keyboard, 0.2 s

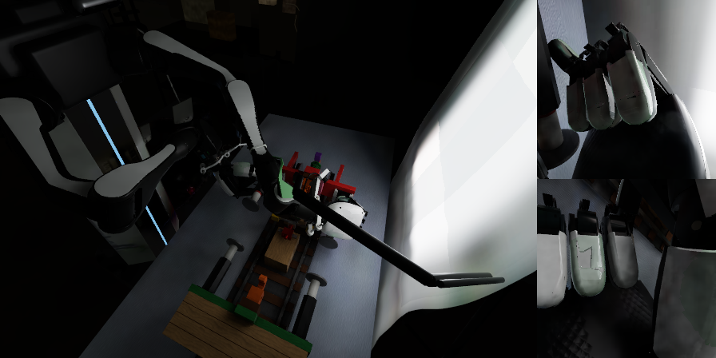R -12 538 499, 83 0 -55, 0 -100 0, 28, tips 39 95 68, 40 41 73, 23 74 8, 39 72 -5, 53 72 -17. L 198 597 414, 15 94 31, 92 -2 -39, 37, tips 28 -104 73, 31 -41 75, 20 -74 9, 32 -73 -5, 47 -73 -20. Camera 679, 0 73 68, 100 0 0

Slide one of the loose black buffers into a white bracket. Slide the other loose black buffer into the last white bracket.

R> x28 L> f1 z6
